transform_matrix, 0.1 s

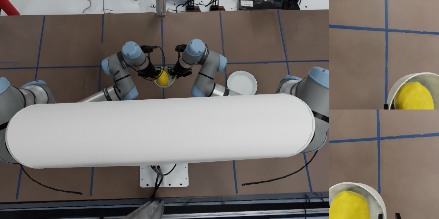R 436 -80 167, 0 27 -96, -2 -96 -27, 22. L 439 37 166, -1 -27 -96, -2 -96 27, 6. Camera -150 -18 1437, 30 0 -95, -4 -100 -1
right matrix: 1.000 -0.016 0.004 0.436 -0.017 -0.962 0.272 -0.080 0.000 -0.272 -0.962 0.167; gripper: 0.022
left matrix: 1.000 -0.017 -0.006 0.439 -0.018 -0.962 -0.274 0.037 -0.001 0.274 -0.962 0.166; gripper: 0.006

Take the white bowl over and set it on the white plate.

right matrix: 1.000 -0.017 0.005 0.436 -0.018 -0.962 0.271 -0.080 0.000 -0.271 -0.963 0.167
left matrix: 1.000 -0.019 -0.006 0.438 -0.020 -0.961 -0.275 0.035 0.000 0.276 -0.961 0.173; gripper: 0.000
